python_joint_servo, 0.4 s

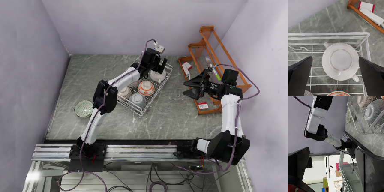R joints -18 69 64 -48 -77 28, 251 -209 317, 43 89 -18, 7 -23 -97, 90. L joints -38 134 119 -9 -4 0, 529 -92 178, 76 -51 -41, -56 -83 -1, 91. Camera -189 29 957, 52 -4 -86, 0 -100 4
right.servo_j([-0.316, 1.212, 1.125, -0.835, -1.347, 0.494])
right.gripper.move(0.090)
left.servo_j([-0.656, 2.347, 2.073, -0.162, -0.072, -0.003])
left.gripper.move(0.091)

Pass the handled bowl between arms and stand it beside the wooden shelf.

right.gripper.move(0.091)
left.servo_j([-0.657, 2.371, 2.110, -0.132, -0.017, 0.012])
